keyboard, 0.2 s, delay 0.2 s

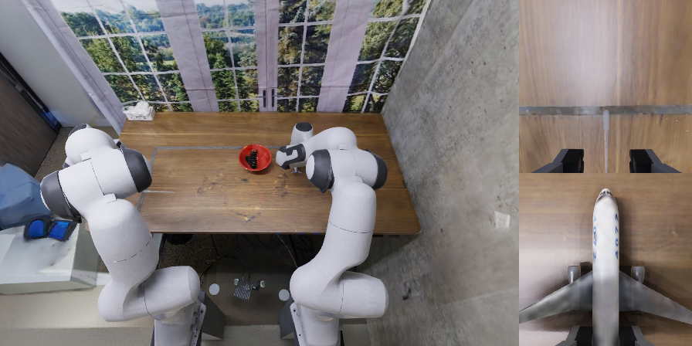R 188 1104 774, 0 100 0, 100 0 1, 16. L -567 974 632, 19 98 0, 2 0 100, 32. Camera 1125, 1 83 55, 100 -1 0

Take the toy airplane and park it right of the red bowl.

R> r1 z30 L> d2 f1 s1 z2
